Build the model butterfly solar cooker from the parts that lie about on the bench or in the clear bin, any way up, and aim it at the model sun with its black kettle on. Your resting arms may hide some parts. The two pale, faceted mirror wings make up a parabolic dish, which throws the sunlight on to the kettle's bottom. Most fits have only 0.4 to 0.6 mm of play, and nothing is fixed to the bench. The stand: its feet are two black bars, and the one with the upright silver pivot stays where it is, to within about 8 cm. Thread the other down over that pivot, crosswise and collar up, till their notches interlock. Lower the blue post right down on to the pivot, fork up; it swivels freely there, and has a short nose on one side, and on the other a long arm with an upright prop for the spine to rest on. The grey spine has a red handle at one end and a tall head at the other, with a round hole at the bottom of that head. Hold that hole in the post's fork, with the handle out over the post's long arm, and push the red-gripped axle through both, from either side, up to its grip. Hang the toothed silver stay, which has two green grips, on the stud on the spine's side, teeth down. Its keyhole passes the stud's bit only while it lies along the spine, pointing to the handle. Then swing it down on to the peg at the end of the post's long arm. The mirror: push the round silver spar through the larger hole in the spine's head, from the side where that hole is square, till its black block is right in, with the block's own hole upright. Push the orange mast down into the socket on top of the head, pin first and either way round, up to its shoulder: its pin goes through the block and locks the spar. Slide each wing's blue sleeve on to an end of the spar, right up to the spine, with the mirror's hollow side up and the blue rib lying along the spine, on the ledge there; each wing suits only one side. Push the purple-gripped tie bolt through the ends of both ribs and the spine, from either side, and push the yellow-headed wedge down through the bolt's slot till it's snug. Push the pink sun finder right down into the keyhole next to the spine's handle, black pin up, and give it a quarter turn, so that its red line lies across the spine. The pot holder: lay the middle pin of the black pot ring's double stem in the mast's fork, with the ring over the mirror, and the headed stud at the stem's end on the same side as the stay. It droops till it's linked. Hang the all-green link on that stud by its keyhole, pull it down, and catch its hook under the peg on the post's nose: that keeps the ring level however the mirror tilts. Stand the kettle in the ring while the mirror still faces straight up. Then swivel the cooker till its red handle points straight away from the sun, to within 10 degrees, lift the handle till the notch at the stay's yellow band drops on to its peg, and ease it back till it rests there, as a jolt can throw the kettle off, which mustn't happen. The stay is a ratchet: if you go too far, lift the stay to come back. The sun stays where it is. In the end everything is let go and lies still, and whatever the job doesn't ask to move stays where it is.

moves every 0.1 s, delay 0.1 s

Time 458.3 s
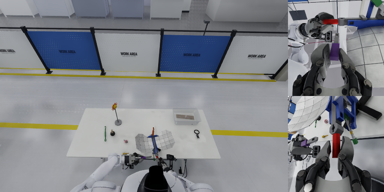C545 R531794354452534581570570512021e627753264 L504789355599504510490497599018e403757285

R500501502500500500492 L511514531500500497490e518506536
R501501501500500500492 L510506520
R501501501500500500492 L509502509
L505501503
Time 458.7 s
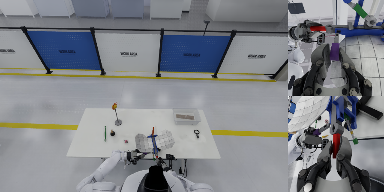C545 R530795354451534581570571512017e627754264 L507793364600498510490498600018e411761295

L502501502e499497506
L501500502e498497505
hold
hold
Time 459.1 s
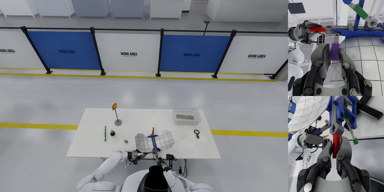C545 R530795354451534581570571513017e627754264 L508793364600498510490498600018e411760297

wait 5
L501500502
L502499503
L505499503
L507499502e499496510
